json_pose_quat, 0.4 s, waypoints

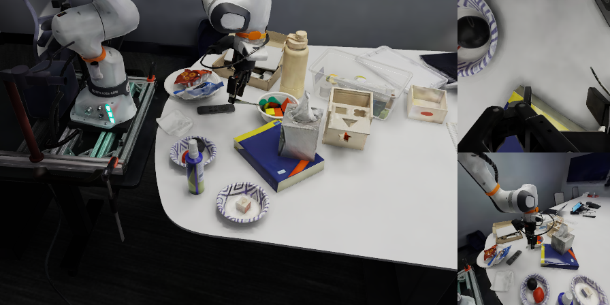R 414 7 148, -18 -15 -97, 33 92 -20, 61. Camera 505 -1120 969, -7 72 -69, 99 10 0
{"arm": {"position": [0.414, 0.007, 0.148], "rotation": [0.075, -0.178, -0.977, 0.089], "gripper": 0.061}}

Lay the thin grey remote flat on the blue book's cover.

{"arm": {"position": [0.412, 0.120, 0.133], "rotation": [0.127, 0.054, -0.990, 0.039]}}
